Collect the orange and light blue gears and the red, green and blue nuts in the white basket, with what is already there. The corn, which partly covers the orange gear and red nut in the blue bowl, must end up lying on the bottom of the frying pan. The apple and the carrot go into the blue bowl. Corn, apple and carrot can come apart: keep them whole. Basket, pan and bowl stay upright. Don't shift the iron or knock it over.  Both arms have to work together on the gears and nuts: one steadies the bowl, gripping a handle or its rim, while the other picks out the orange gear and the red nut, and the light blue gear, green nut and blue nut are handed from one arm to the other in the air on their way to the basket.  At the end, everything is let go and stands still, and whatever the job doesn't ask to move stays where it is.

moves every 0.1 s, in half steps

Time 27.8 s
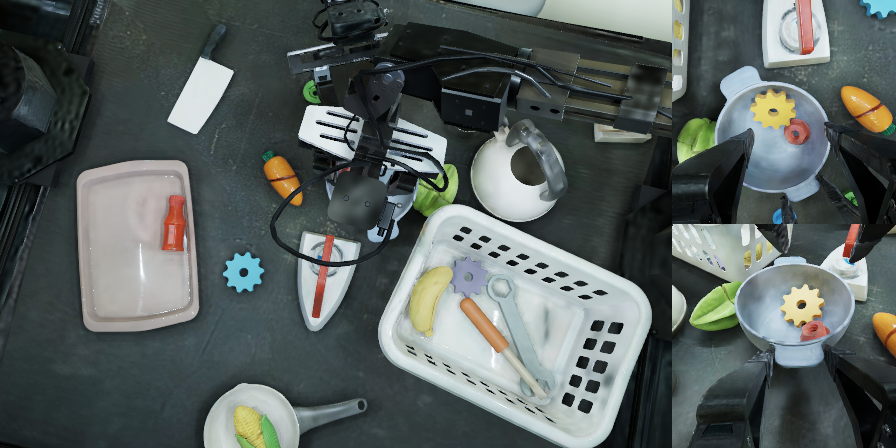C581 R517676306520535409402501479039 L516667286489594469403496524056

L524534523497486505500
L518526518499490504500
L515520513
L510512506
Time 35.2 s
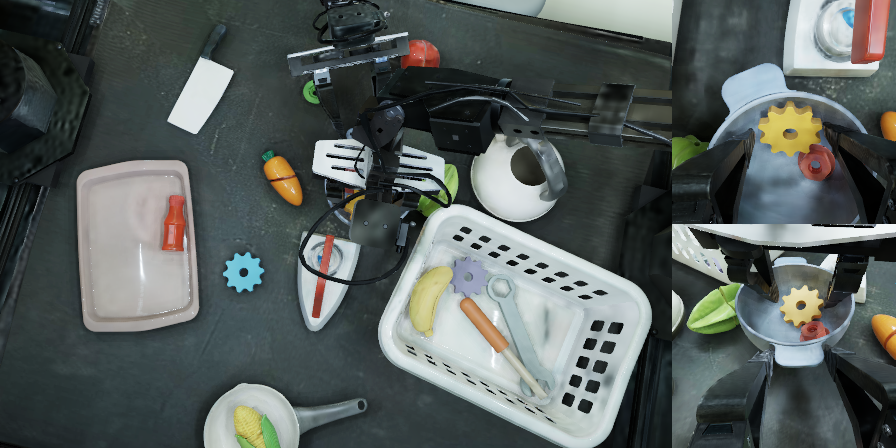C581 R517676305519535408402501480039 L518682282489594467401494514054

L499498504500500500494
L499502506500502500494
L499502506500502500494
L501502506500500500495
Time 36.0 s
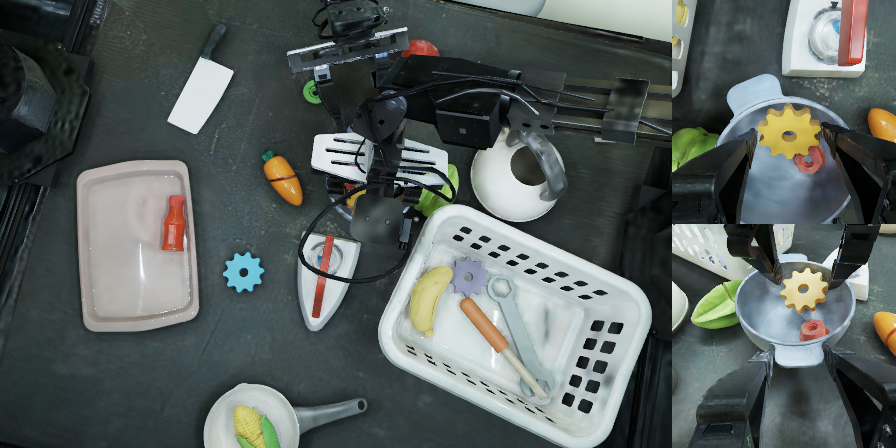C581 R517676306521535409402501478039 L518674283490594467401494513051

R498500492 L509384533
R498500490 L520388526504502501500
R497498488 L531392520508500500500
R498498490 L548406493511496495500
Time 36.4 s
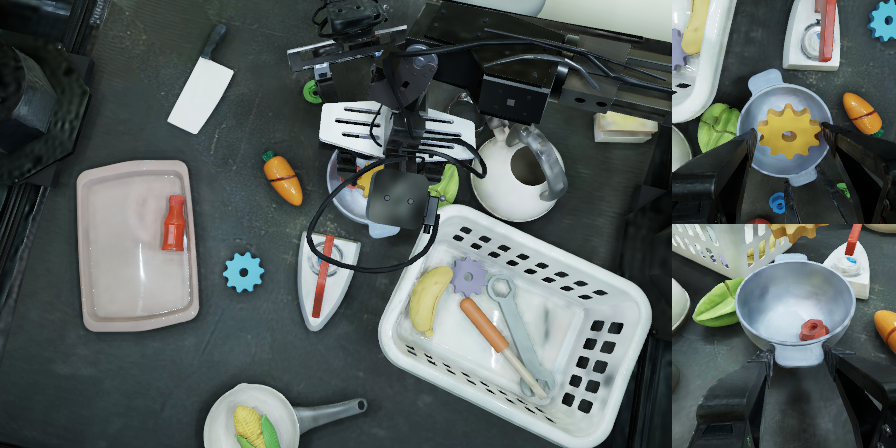C581 R517676307521535409402501478039 L522655284490595469401493512051

R498500490 L565422469512492491500
R498500490 L571434451512488489500
R498500492 L577446442513486487500
R499500496 L554472465508492488500
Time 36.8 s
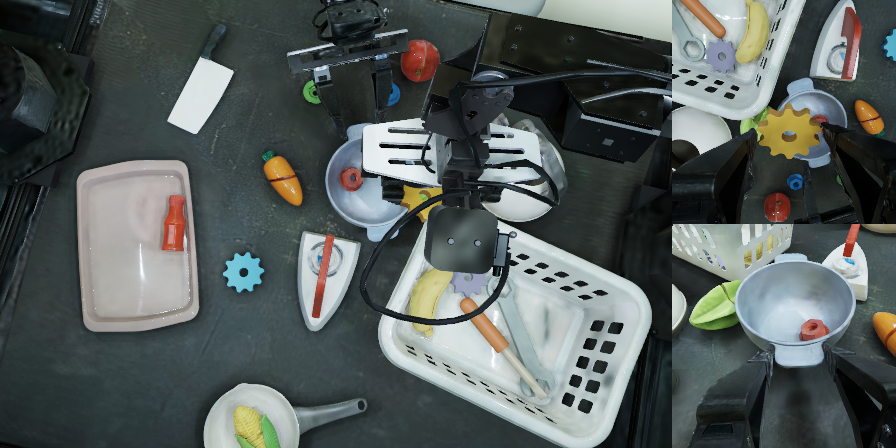C581 R517676306520535409402501479039 L532641275495597476400496504051

L528496490505496493500
L516512507503502493500
L511514512501504496500
L508512510501504494500
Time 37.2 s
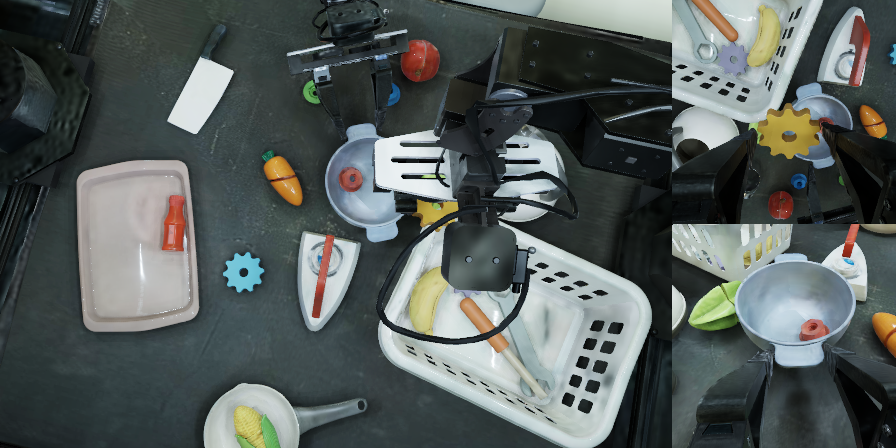C581 R517676306520535409402501479039 L534640274496597477400497502051

L508514510
L506510509
L504508507
L503508505
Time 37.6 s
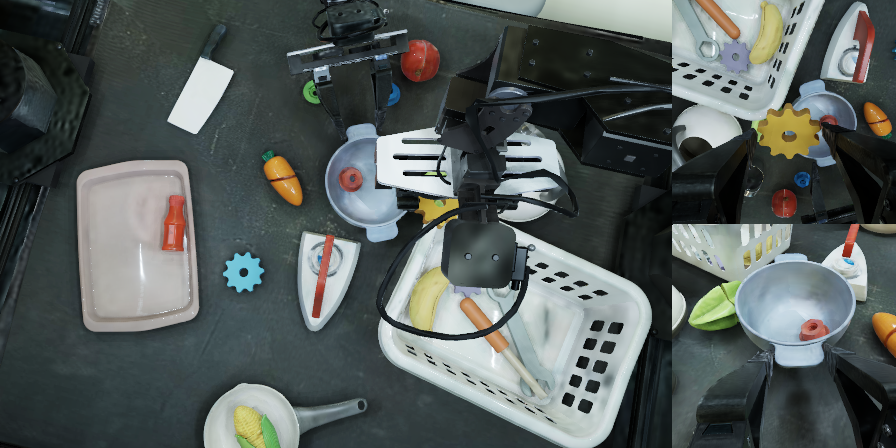C581 R517676306520535409402501479039 L535640275497597477400498504051

L500506502
L500504502
hold
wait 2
L500506492
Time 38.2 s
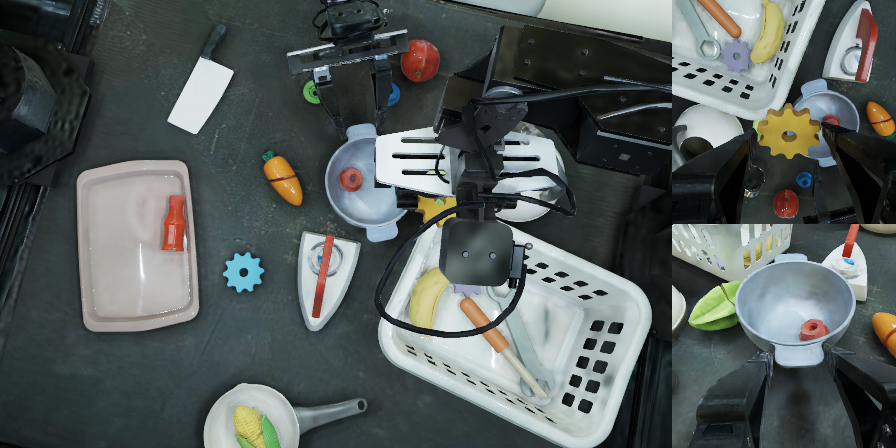C581 R517676306520535409402501479039 L535641275498597477400499504051

L506526470504496499500
L517550437508490498500
L532572405514482499500
L548584383516476500507
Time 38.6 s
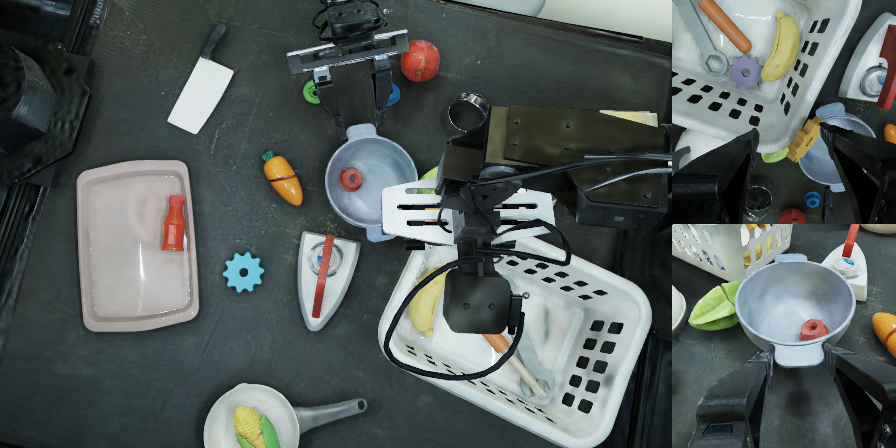C581 R517676306520535409402501479039 L539652265502598482400502500048

L568592380519472502500
L585596387519468504507
L500500500500500500500
L500500500500500500507
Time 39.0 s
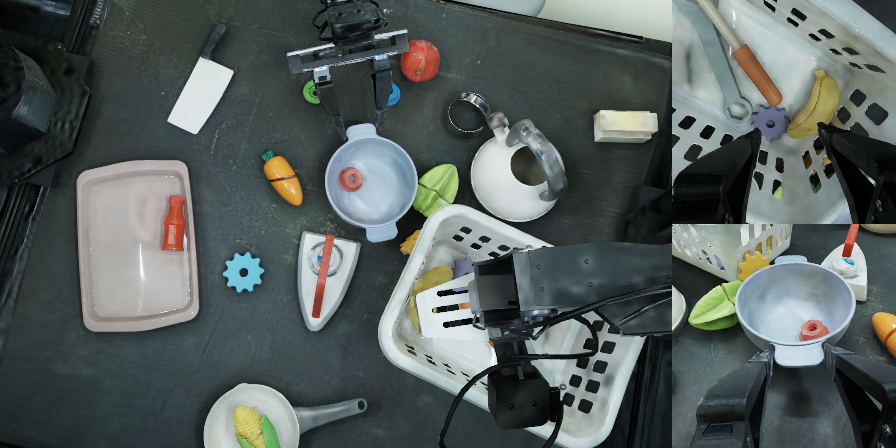C581 R517676306520535409402501479039 L547663252504599489401503490044

L499502513
L508510482502494502507
L503500485500494502500
L503498493500498502507
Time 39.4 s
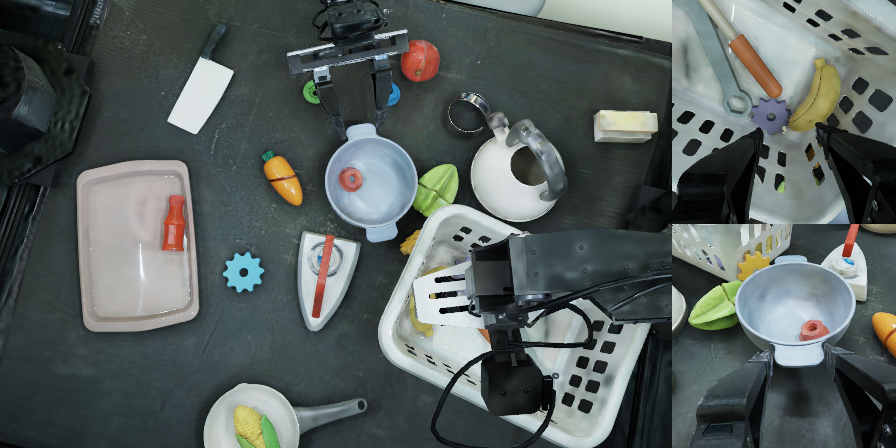C581 R517676306520535409402501479039 L548664253505599490400504491041

L501498496
L501496496500498502507
L499496494
L499498496500498502507
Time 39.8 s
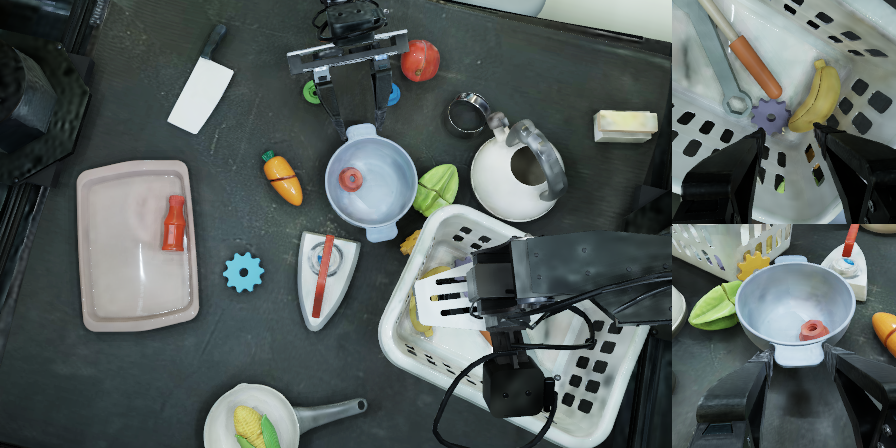C581 R517676306520535409402501479039 L548664252504599490401503490037

hold
L500500500500500500507
hold
L500500500500500500507
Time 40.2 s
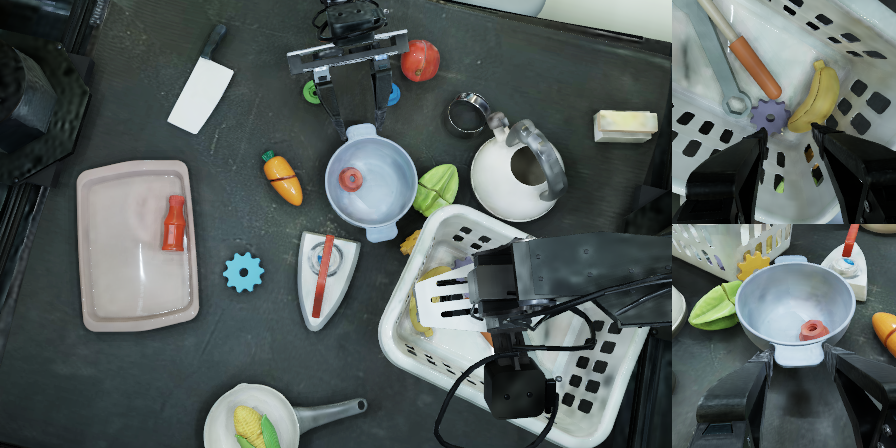C581 R517676306520535409402501479039 L548664252504599490401503490034

hold
L500500500500500500507
hold
L500500500500500500507
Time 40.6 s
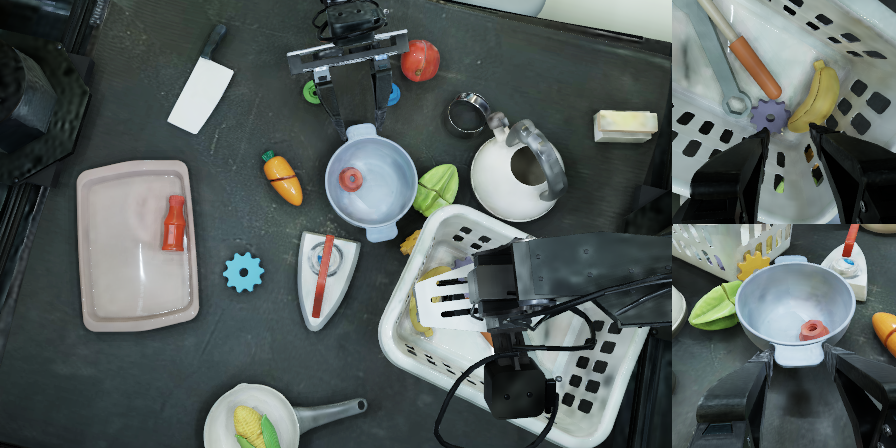C581 R517676306520535409402501479039 L548664252504599490401503490031

hold
L500500500500500500507
hold
L500500500500500500507
